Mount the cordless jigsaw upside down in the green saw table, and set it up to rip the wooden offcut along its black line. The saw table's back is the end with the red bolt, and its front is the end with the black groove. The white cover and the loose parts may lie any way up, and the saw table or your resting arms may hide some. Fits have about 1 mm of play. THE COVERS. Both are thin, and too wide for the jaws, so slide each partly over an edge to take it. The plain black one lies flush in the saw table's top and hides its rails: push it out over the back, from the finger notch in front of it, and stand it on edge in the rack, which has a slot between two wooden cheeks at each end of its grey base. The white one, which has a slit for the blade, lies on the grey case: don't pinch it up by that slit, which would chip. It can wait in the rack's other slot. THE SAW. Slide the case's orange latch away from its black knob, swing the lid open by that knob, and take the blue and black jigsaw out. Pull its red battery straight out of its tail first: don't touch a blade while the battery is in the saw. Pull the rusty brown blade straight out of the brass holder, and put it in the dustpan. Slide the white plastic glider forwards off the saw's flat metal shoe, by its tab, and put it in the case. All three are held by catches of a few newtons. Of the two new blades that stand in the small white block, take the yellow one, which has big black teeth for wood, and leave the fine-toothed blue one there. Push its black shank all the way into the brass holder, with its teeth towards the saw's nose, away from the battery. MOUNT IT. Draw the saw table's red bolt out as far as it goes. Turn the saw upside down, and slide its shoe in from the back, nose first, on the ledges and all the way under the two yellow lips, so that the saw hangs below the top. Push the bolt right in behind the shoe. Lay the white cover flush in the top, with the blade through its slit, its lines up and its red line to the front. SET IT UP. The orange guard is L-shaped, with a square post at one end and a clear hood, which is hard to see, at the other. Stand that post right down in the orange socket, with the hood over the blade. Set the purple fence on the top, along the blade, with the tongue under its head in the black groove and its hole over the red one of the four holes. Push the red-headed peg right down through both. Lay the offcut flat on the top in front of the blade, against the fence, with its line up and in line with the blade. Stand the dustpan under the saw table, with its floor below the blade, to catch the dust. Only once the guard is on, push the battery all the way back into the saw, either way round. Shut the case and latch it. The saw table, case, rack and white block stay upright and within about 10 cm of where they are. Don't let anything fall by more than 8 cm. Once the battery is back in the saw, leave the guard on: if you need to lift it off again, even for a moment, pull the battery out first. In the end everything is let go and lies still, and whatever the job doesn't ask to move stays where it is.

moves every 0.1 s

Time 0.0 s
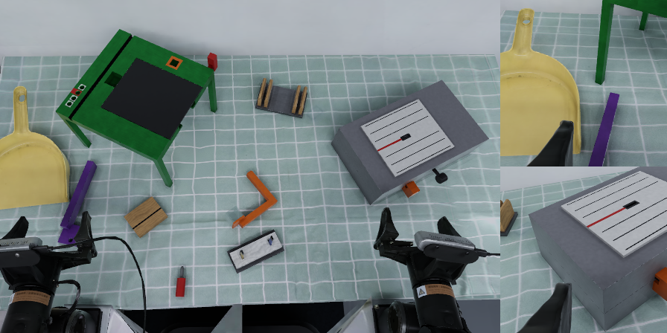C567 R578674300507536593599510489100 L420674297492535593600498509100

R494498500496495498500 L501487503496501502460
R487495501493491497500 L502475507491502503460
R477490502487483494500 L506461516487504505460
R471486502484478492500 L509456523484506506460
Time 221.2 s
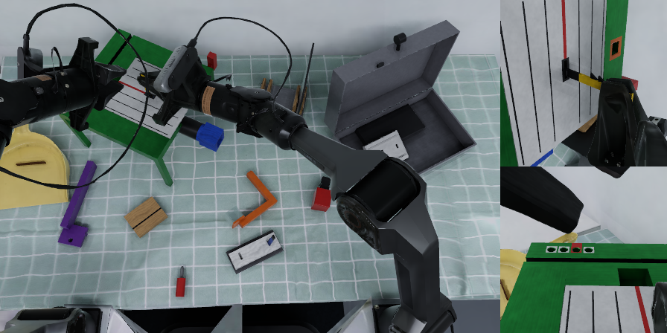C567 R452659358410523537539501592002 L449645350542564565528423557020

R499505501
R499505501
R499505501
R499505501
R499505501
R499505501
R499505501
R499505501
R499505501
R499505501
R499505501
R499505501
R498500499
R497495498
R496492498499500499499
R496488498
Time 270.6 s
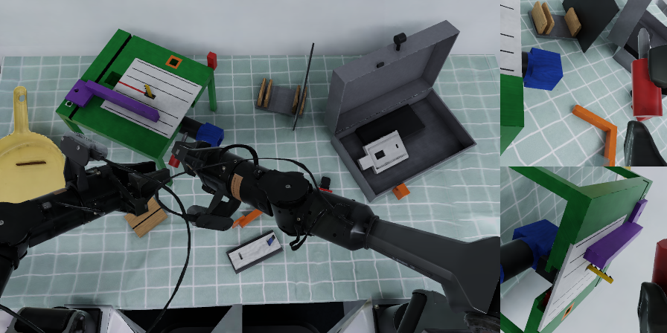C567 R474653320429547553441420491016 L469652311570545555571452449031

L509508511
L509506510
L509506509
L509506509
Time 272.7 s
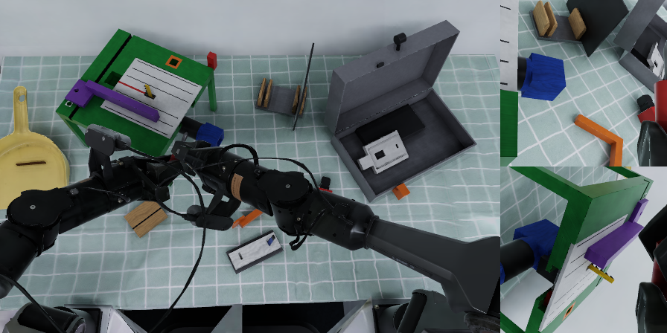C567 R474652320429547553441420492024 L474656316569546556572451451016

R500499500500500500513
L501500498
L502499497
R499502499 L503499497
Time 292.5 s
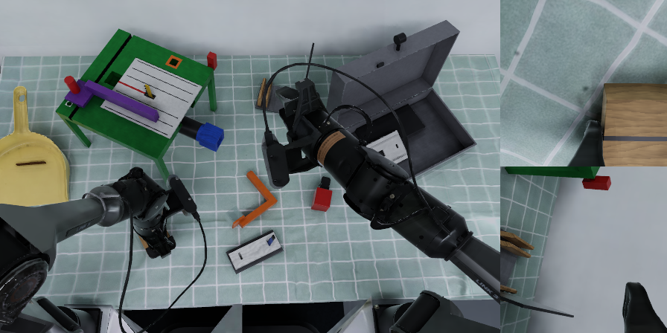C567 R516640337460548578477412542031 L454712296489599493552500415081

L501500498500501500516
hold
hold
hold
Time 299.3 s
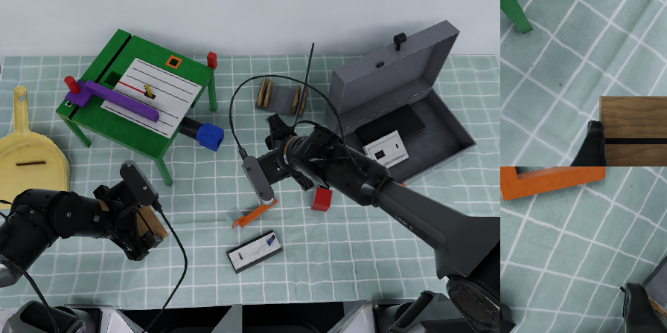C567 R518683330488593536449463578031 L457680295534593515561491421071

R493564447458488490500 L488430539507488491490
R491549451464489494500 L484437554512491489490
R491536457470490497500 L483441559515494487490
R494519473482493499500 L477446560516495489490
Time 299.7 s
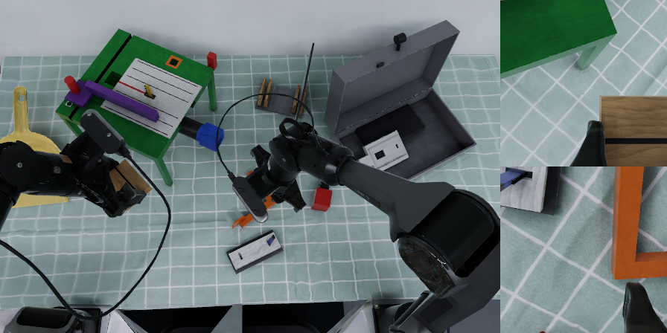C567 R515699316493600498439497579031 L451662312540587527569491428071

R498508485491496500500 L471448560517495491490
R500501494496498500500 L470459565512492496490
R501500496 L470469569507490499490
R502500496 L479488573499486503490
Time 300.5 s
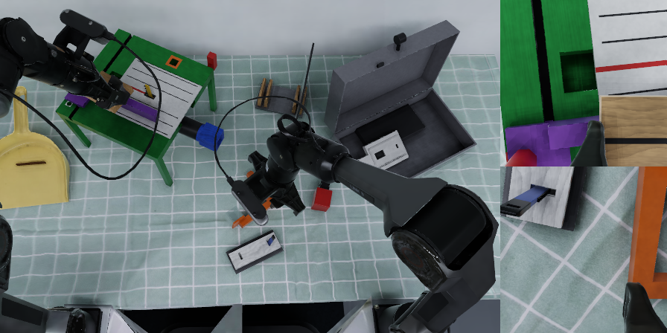C567 R514700314493599493437501578031 L440662355526592531586493449071

L504514552502485506490
L499510535504490503490
L493512523504493502490
L493510513503497501490
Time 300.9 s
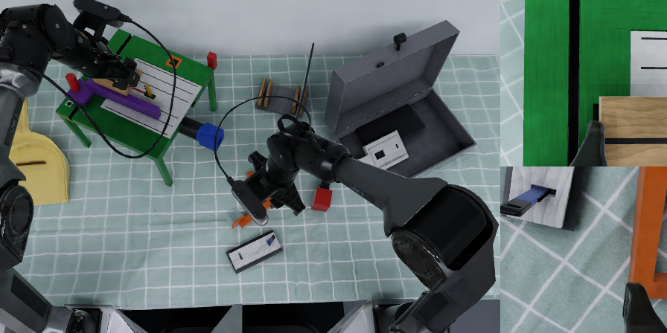C567 R514700314493599493437501578031 L441665365519592535590498457071

L494510509
L493510505
L492510502
L492509500
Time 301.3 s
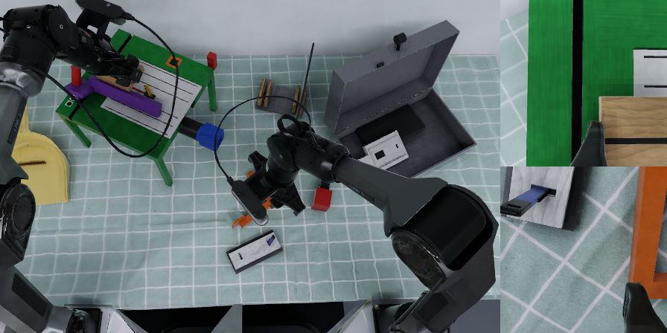C567 R514700314493599493437501578031 L442665367519591537590499457071

L491509499
L492508498
L492507498
L492505498
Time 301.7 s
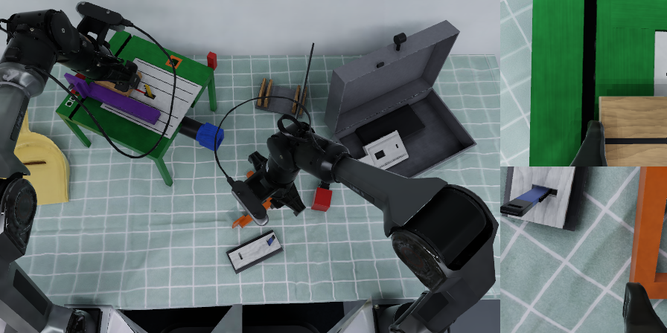C567 R515700314493599492437501578031 L440670366517593533591498458072

L499492501
L501488503504499499490
L502488503504499499490
L501489503504499499490
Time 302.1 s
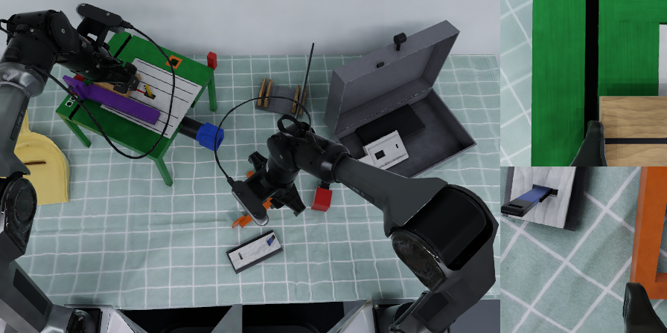C567 R515700314493599492437502578031 L439671366517593532591498458072

L501489503504499499490
L502489503503500499490
L503491503503500499490
L503492503
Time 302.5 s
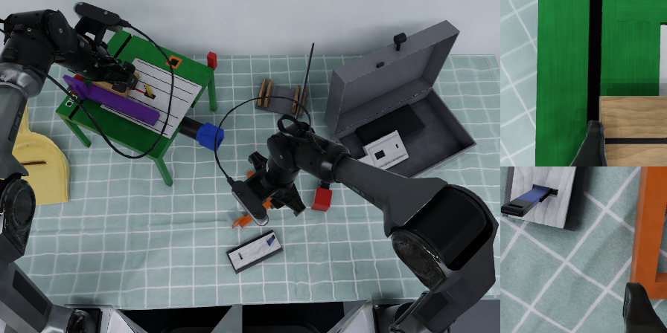C567 R515700314493599492437502578031 L439670366517593533591498458072

L503494502
L503496502
L502497502
L502499501
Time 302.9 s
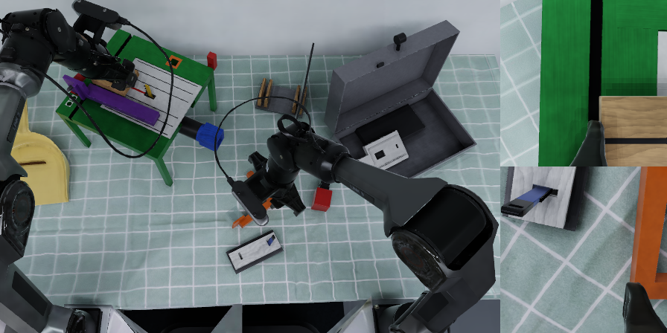C567 R515700314493599492437502578031 L439668367517592535591499458072

hold
hold
hold
L501505499500501500490
L500509499501502500490
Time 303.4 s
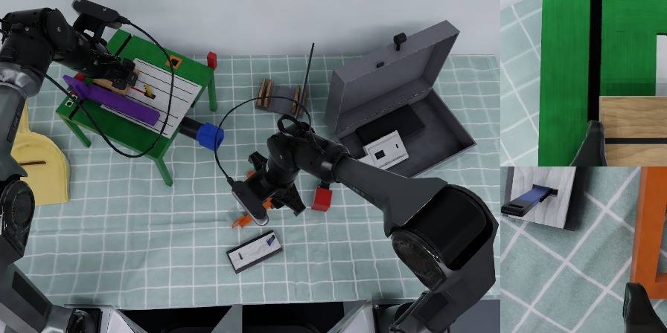C567 R515700314493599492437502578031 L439669367517592536591499458072

L499510496
L498508494
L498504495
L498502497
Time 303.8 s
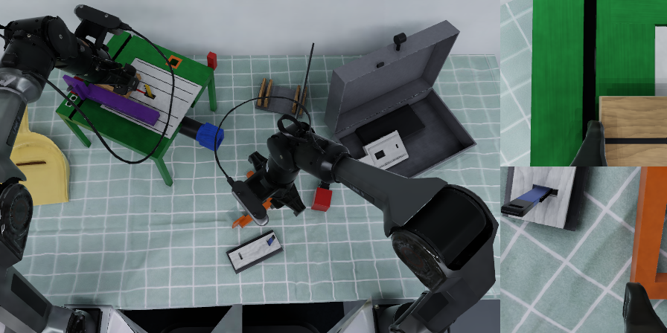C567 R515700314493599492437502578031 L439670366518591536590499457072

L498502498
L498502498
L498503498
L498502498
L498502499
hold
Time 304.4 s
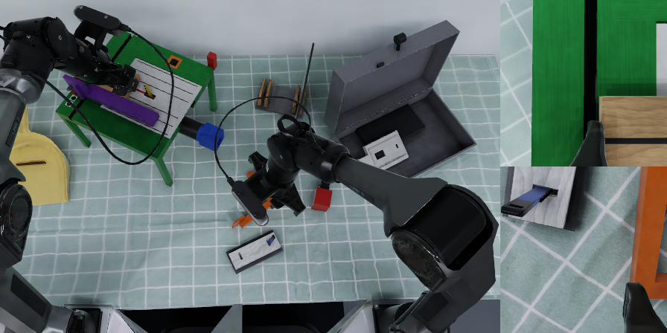C567 R515700314493599492437502578031 L439671366518591536590499457072

hold
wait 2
L502501496
L503502492501501500490
L503502493
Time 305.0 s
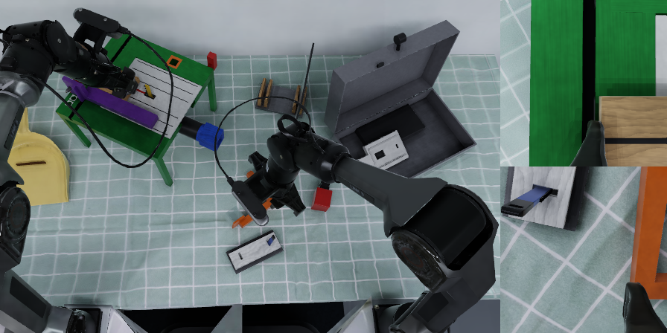C567 R515700314493599492437502578031 L439671365518592536590499457072

L503501497
L503500500
L503500500
L503500500
L503500500
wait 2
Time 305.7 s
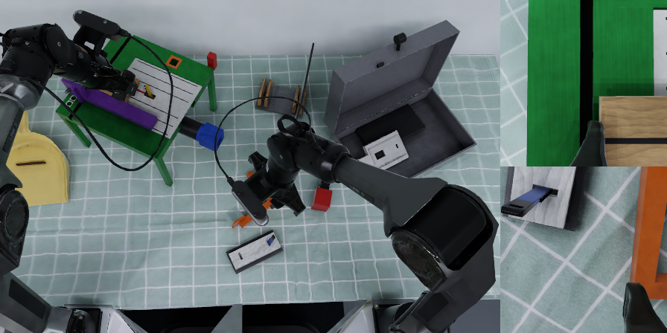C567 R515700314493599492437502578031 L439671364518591537590500457072

L501500500500501500514
L501500500500501500510
L501500500500500500508
hold
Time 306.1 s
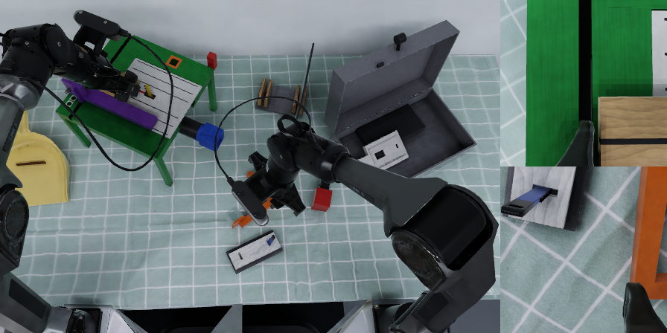C567 R515700314493599492437502578031 L439671364518591537590500456081

hold
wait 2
L500500500500500500460
L500500500500500500460
L501500502500500500460
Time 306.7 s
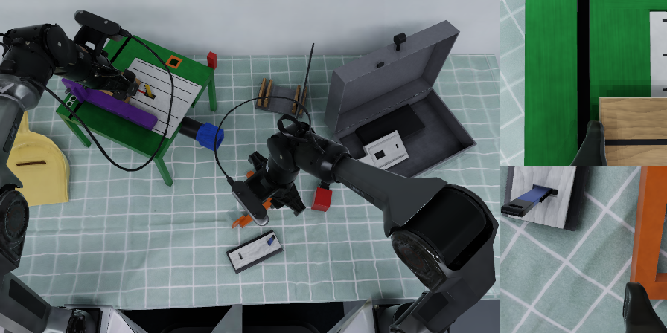C567 R515700314493599492437502578031 L439671364518591537590500456072

L502500504499500500460
L503500506499500500460
L503501508
L502504504
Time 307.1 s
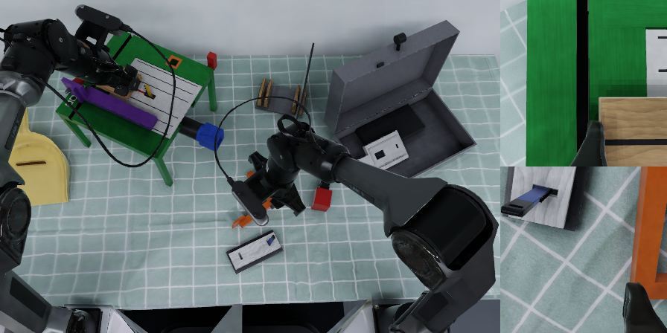C567 R515700314493599492437502578031 L440670366519591538590500456072

L500505502
L499505500
L499505500
L499505500498500501514
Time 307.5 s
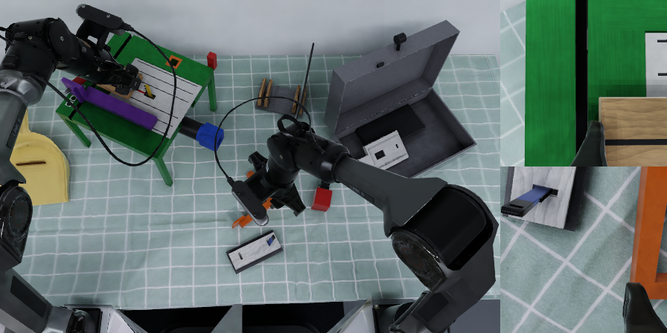C567 R515700314493599492437502578031 L441670366519591538590499456072

L499505500498500501512
L499504500499500501510
L499503499
L499502499
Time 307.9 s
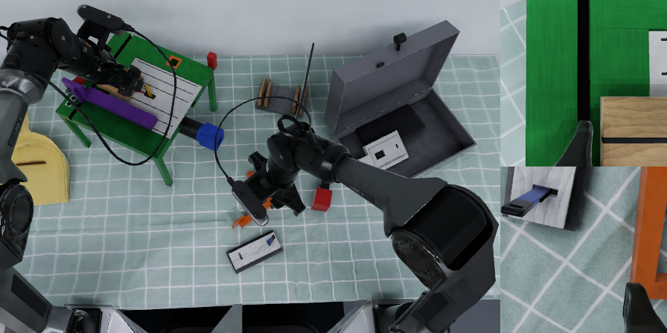C567 R515700314493599492437502578031 L440671366518591537590500456082

L499502499
hold
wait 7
L499490501
L499480501
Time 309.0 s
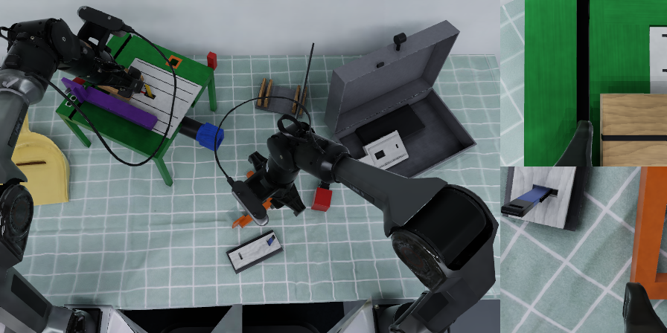C567 R515700314493599492437502578031 L440670366518591536590500456082

L498471500
L498467499
L498467498
L498468497
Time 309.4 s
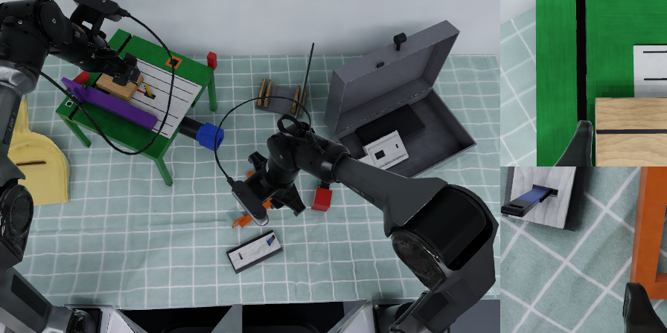C567 R515700314493599492437502578031 L441661366518591537589500455082

L498478498
L498488498
L491495494501499499480
L484498491503499498480
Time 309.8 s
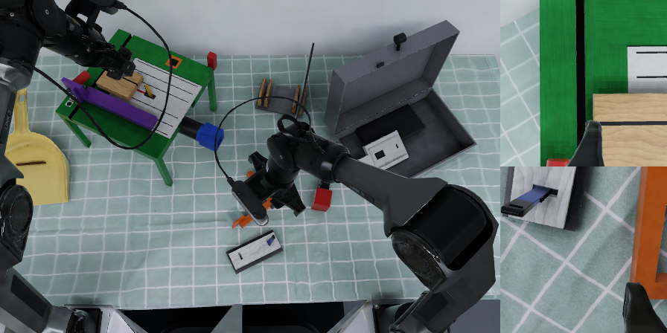C567 R515700314493599492437502578031 L440658365518591536590500456069

L479497488505499497489
L478493488507499496500
L479491488508499496500
L479491488508499496500
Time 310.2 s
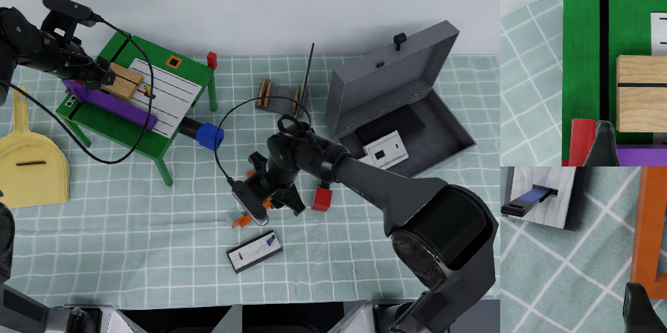C567 R515700314493599492437502578031 L433659361520590540590499457063

L480492488507500496500
L479492488507500496500
L479493488508500496500
L479493488508499496500
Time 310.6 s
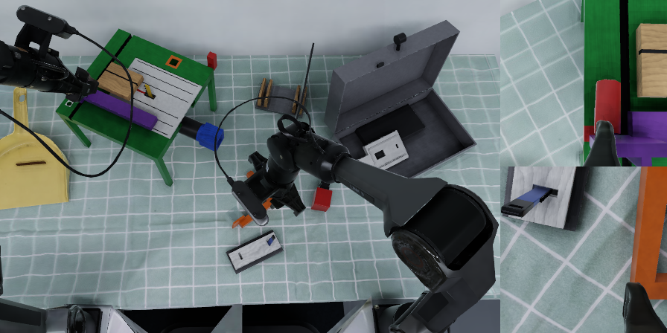C567 R515700314493599492437502578031 L425659356523586545590498457063

L480492489508499496500
L480492489508500496500
L487492493506500497500
L494492497504500498500
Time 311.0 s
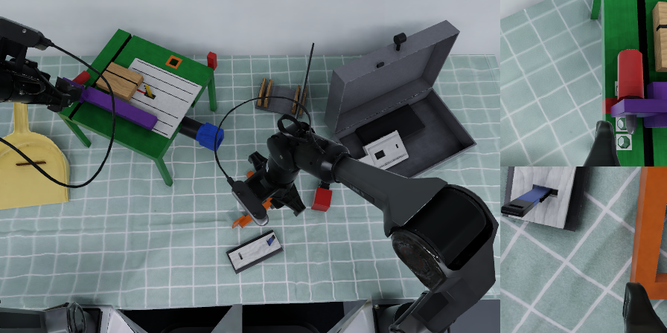C567 R515700313493599492437502578031 L419659353526583550590497457063

L499492500503500499500
L501493500
L501493500
L501493500
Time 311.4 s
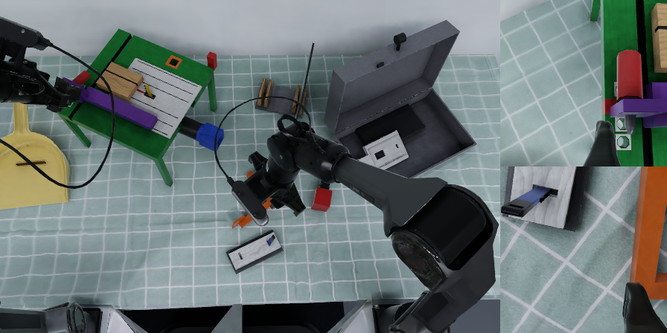C567 R515700313493599492437502578031 L419658353526582550590497457063

L500494501
L499496501
L499498500
hold
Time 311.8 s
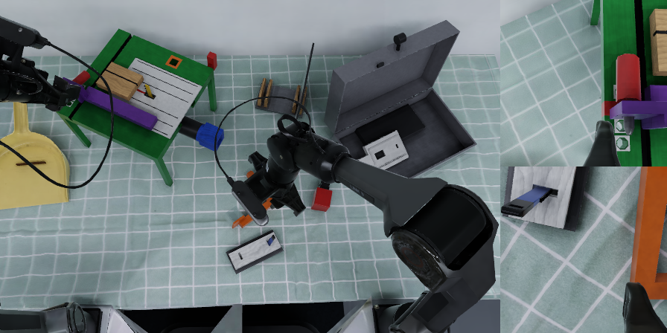C567 R515700313493599492437502578031 L419657353527581551590497457063

hold
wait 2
L502505503
L504510505
L505514506
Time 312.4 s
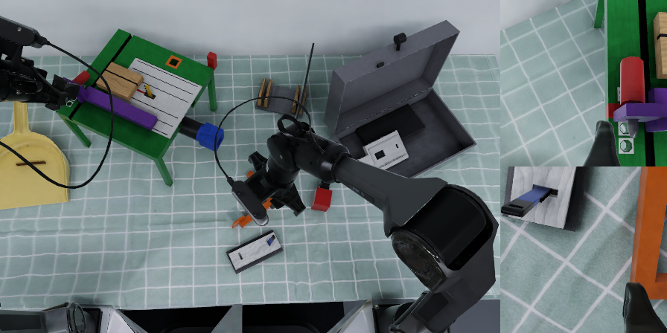C567 R515700313493599492437502578031 L419657353526581553591498458063

L505517506498500500500
L506518506
L506519507
L506519507
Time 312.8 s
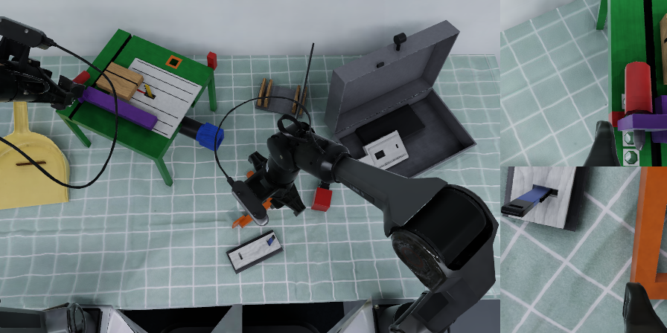C567 R515700313493599492437502578031 L420660355525581553591499458063

L507519507
L507519506
L507518506
L506515505
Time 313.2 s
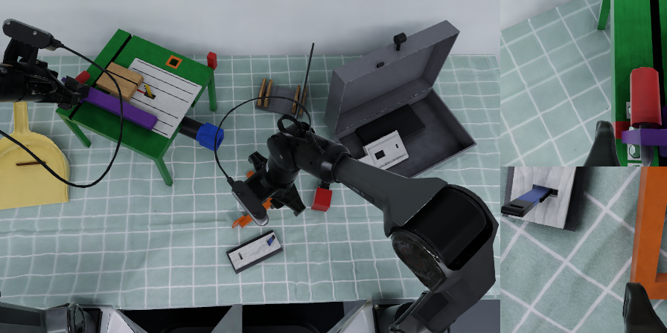C567 R515700313493599492437502578031 L421663357525581553591499459063

L505512503
L504509501
L504508500
L504508500498501500460
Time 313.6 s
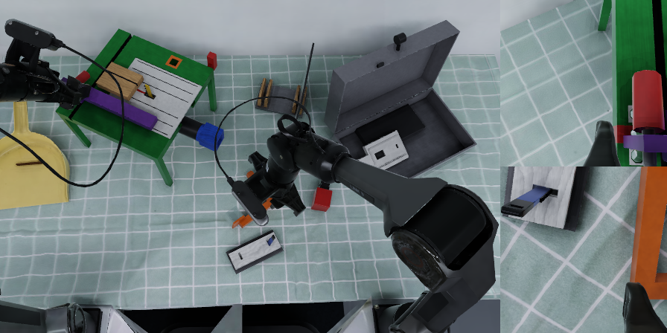C567 R515700313493599492437502578031 L421664358525581553591499459056

L504508500498501500460
L503507500499501500460
L502507500499500500460
L501506499499500500460
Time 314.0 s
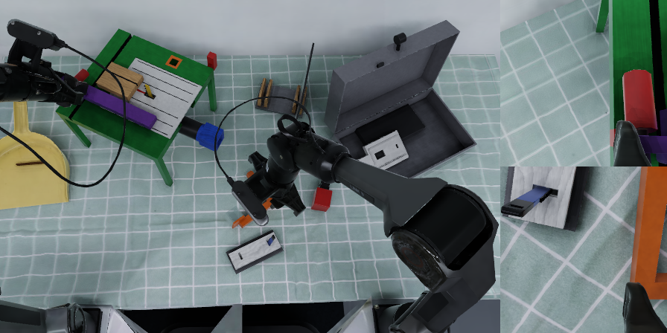C567 R515700313493599492437502578031 L422664358525581553591499459042

L501506499498500500460
L500506498
L500505498
L500505498
L500505499
L500505499
L500504499
L501504499
L500504499
L500504499
L500504499
L501504498
L500504499
L500504499
R500486500 L500500498
R500473500 L499495498
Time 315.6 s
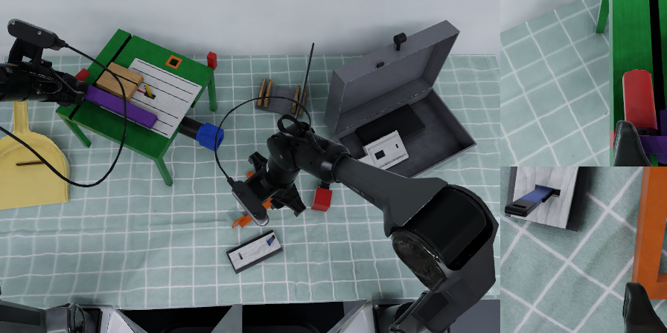C567 R515699313494599491437503577031 L422664358525581553591499459042

R498459501500502502505 L499491498
R495449503501504503505 L499486498
R486456505499512507500 L499480496503500499490
R479465506496519510500 L500474495506500498490
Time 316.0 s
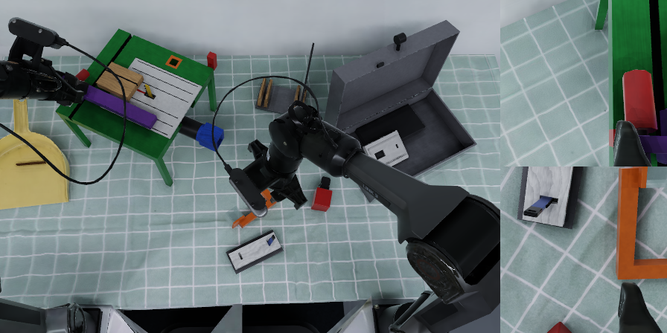C567 R512687314489599491442501581036 L422664358526582551591498458042

R472472508493524513500 L501468492511500495490
R469474510492526515500 L503463489516500493490
R468475511491527515500 L503457489521499492490
R469475512490528516500 L502453492524498491490
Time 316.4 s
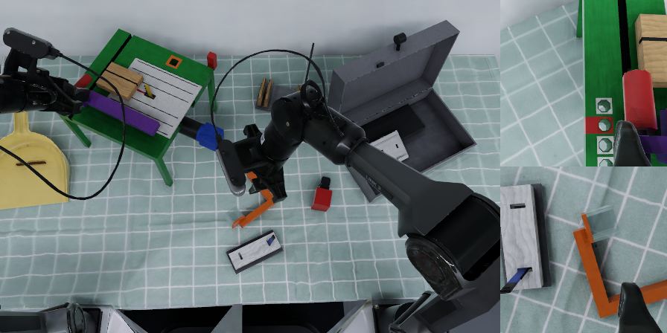C567 R504680316474596488463501593036 L424662354532577555590495456042

R469473514489527516500 L501451493526497491490
R469471516488527516500 L501451493526497491490
R469468517487526517500 L501451492525497492490
R470467518487526517500 L501452492524497492490
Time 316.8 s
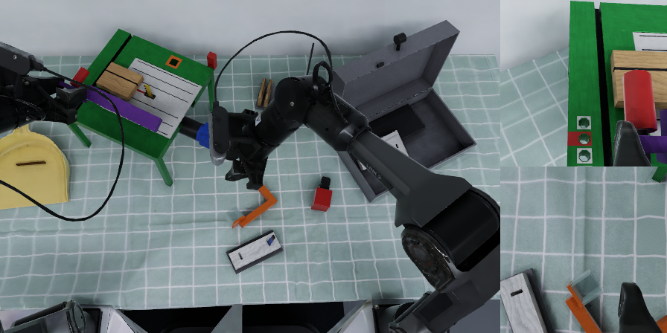C567 R493672319453587486494513599036 L426654350539559571590494456042

R471464519486525517500 L501455493522498493490
R472463519486525517500 L500458494519498494490
R474460520485523518500 L499464497515498497490
R476459520484522518500 L500469498511499498490
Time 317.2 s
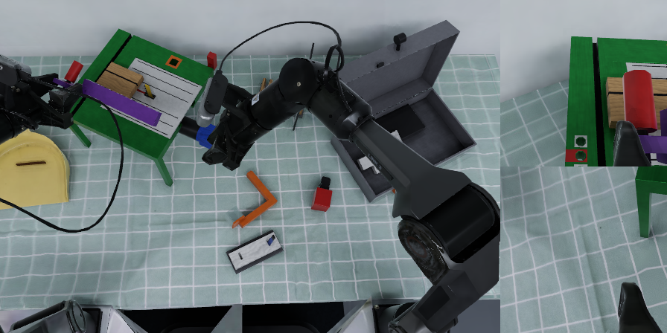C567 R484661324436575486516531594036 L426649349540547579590496457042

R478457522484521518500 L500472499509499499490
R480456522483521518500 L499474499507499499490
R482455521483519518500 L499474499507499499490
R484454521483518518500 L499474499507499499490
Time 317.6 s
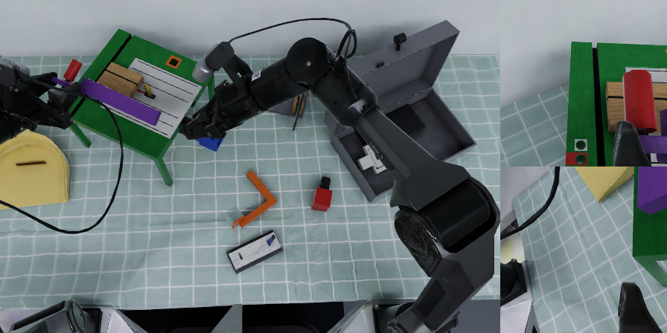C567 R477649329421560488528553580036 L426647349540545580590496457042

R486453521483517518500 L500478499506499499490
R488452521483516519500 L500484500504500500490
R491451522483515519500 L500492500
R493450522483514519500 L500497500
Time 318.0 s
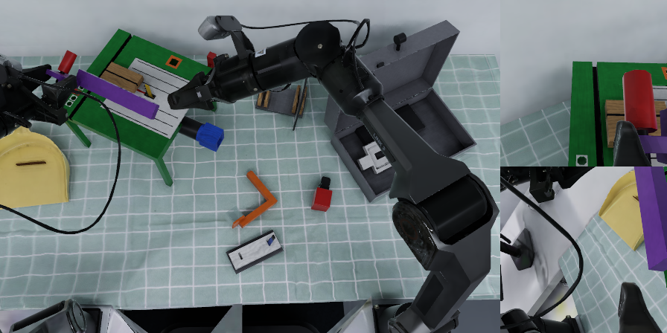C567 R473636335410543492529573562036 L426643349540541582590498457042

R492459521483512518500 L500500500
R489467520484510518500
R484492514489506513500
R481513509495504509500
